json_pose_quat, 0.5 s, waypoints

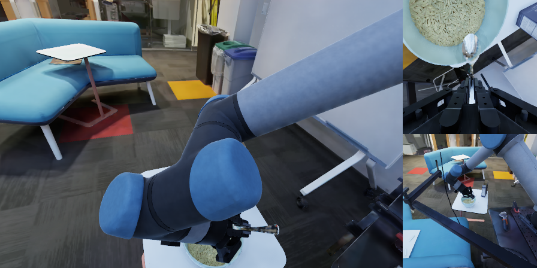R 344 406 139, -17 -76 -63, 74 -52 43, 7. Camera 228 639 543, 65 -49 -59, -53 -84 11
{"arm": {"position": [0.344, 0.406, 0.139], "rotation": [0.354, 0.836, 0.340, -0.244], "gripper": 0.007}}

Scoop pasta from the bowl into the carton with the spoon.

{"arm": {"position": [0.347, 0.402, 0.109], "rotation": [0.379, 0.803, 0.361, -0.284], "gripper": 0.000}}
